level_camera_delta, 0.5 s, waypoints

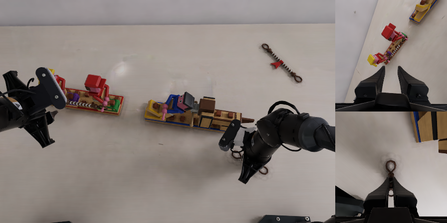R 226 675 205, 5 100 -2, 55 -1 83, 7. L -274 511 286, 5 82 57, 44 49 -75, 33. Camera 698, 0 88 47, 100 0 0

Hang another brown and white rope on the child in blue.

R412428546557487466493 L500500500500500500501
